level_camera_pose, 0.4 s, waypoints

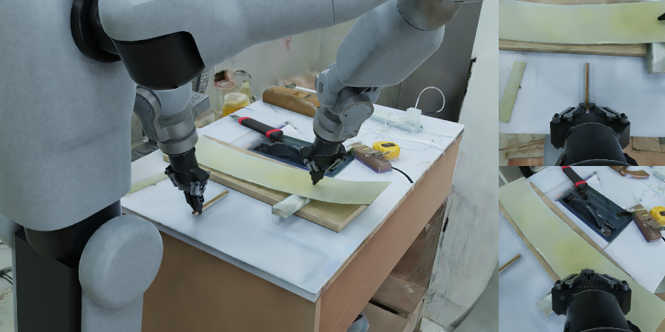R 142 549 974, -7 88 47, 99 -1 17, 0. L -102 584 914, 15 96 23, 82 1 -57, 7. Camera 597, 0 47 88, 100 -1 0
R536637494493588547599499517000 L475646479515596523582501443007

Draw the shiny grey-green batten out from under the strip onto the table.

R535631492497591540600502502068 L475645479515596523582501443025
